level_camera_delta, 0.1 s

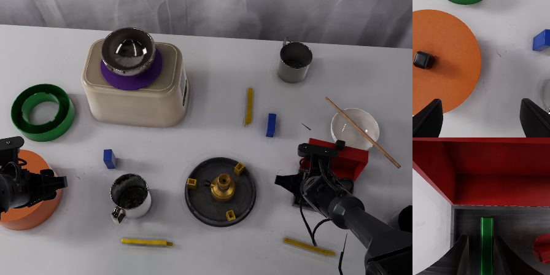R 239 962 340, 10 91 39, 97 0 -24, 22. L -337 794 280, -7 92 40, 99 0 17, 67. Camera 981, 0 90 44, 100 0 0

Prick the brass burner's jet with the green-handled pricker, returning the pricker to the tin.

R504501498499501500491 L500500500500500500501
